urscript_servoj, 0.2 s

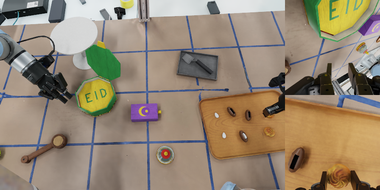R joints 53 -83 130 -137 -90 -54, 417 -518 41, -1 0 -100, 31 -95 0, 39. L joints -67 -114 -93 -110 67 25, 470 313 144, -48 -62 -62, 30 -78 55, 28. Camera 180 -19 796, 41 4 -91, -2 -100 -5
servoj([0.9325, -1.4499, 2.2635, -2.3992, -1.5648, -0.9413]) # right
rq_move(140) # right
servoj([-1.1762, -1.9936, -1.6178, -1.9250, 1.1758, 0.4297]) # left
rq_move(173) # left

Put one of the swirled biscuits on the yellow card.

servoj([1.0808, -1.5611, 2.2365, -2.2663, -1.5676, -0.7931]) # right
rq_move(208) # right
servoj([-1.2883, -1.9746, -1.4290, -1.9363, 1.2192, 0.3984]) # left
rq_move(255) # left
